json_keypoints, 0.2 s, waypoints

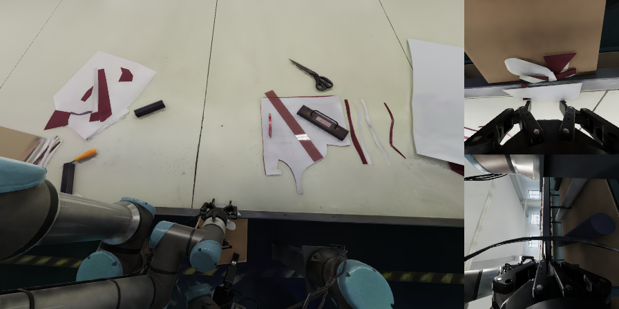R 32 -16 -8, 95 -30 0, 0 -1 -100, 5. L 233 49 10, 57 -5 -82, 9 100 0, 68. Camera 122 -10 794, 39 3 -92, 4 -100 -1
{"right": {"points": [-82.9, 20.3, -8.5, 31.6, -15.8, 4.0, 31.6, -15.9, -20.6]}, "left": {"points": [164.3, 54.7, 107.8, 236.9, 92.4, 9.7, 229.3, 5.1, 9.6]}}

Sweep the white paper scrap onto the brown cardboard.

{"right": {"points": [-82.9, 20.1, -8.6, 31.6, -15.9, 1.6, 31.6, -16.1, -18.4]}, "left": {"points": [144.0, 54.9, 107.8, 215.9, 93.8, 9.7, 210.2, 6.8, 9.8]}}
